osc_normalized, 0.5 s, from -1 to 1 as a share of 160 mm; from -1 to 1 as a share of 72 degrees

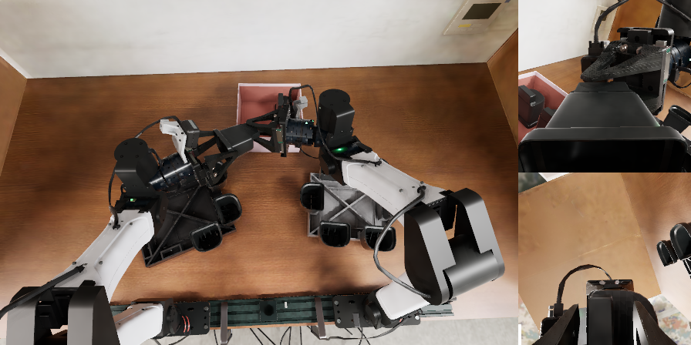R 394 29 239, 21 97 -15, -35 -7 -93, 32. L 354 88 245, 48 -87 -10, -81 -49 32, 75. Camera 66 22 794, 37 -1 -93, -4 -100 -1

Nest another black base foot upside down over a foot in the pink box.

[0.003, -0.004, 0.001, 0.000, 0.000, 0.000, 0.34, 0.000, 0.000, 0.000, 0.000, 0.000, 0.000, -0.43]
